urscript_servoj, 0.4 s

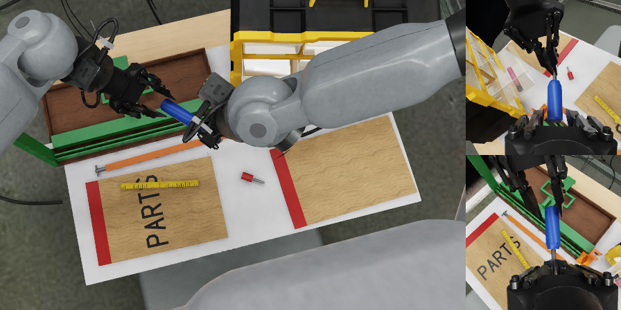R joints 34 54 -93 119 124 -25 40, 384 -11 242, 24 28 -93, 69 -73 -4, 7. L joints -9 -49 57 -85 -9 -18 65, 440 47 255, -21 -53 -82, -64 71 -30, 37. Camera 120 1 1197, 20 -5 -98, -25 -97 0
servoj([0.5948, 0.9405, -1.6301, 2.0730, 2.1677, -0.4329, 0.6943]) # right
rq_move(234) # right
servoj([-0.1528, -0.8522, 0.9974, -1.4758, -0.1578, -0.3063, 1.1282]) # left
rq_move(151) # left

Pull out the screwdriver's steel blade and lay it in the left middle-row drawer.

servoj([0.6381, 0.9650, -1.6790, 2.0731, 2.1834, -0.3985, 0.6687]) # right
rq_move(255) # right
servoj([-0.1387, -0.8695, 1.0047, -1.4611, -0.1484, -0.3041, 1.1153]) # left
rq_move(255) # left
